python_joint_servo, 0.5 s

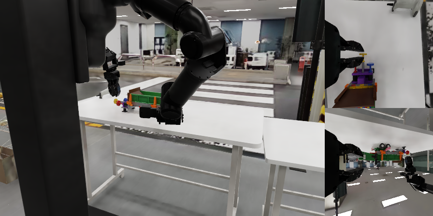R joints 24 -58 46 -106 47 23 -52, 304 -238 134, 94 35 1, 0 -2 100, 41. L joints -51 35 -52 -71 112 65 59, 497 211 93, 18 -2 -98, -8 -100 0, 20. Camera -728 -628 412, 89 37 -27, 39 -92 0
right.servo_j([0.420, -1.021, 0.794, -1.853, 0.814, 0.409, -0.913])
right.gripper.move(0.041)
left.servo_j([-0.887, 0.608, -0.904, -1.244, 1.954, 1.140, 1.029])
left.gripper.move(0.020)

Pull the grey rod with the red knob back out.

right.gripper.move(0.042)
left.servo_j([-0.845, 0.611, -0.895, -1.313, 2.001, 1.102, 1.102])
